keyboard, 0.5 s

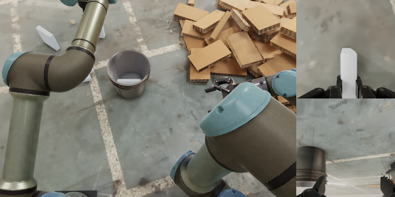R 223 815 387, -84 54 -1, 1 0 -100, 87. L -294 907 891, 0 100 -1, -13 -1 -99, 22. Camera 1017, 0 90 44, 100 0 0

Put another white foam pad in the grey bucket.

L> d30 r70 s46 q2 x22
